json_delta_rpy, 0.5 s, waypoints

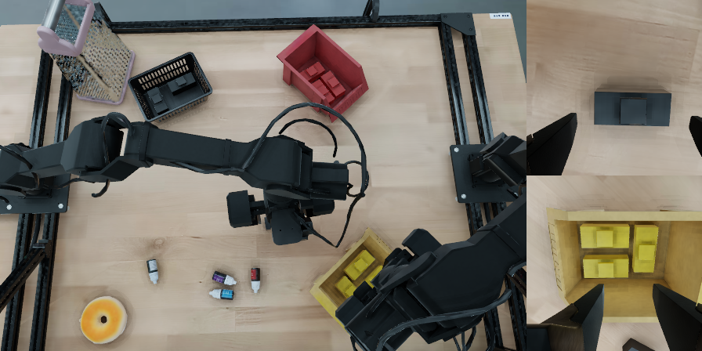R -214 -187 131, 2 2 -100, -66 75 0, 32. L -86 -33 46, -21 -2 -98, -12 99 0, 74. Camera -201 -2 802, 25 0 -97, -3 -100 -1

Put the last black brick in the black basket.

{"right": {"grip": 0.38}, "left": {"position": {"x": -5.1, "y": -0.3, "z": -20.9}, "rotation": {"roll": -0.1, "pitch": 0.0, "yaw": -0.2}, "grip": 0.57}}
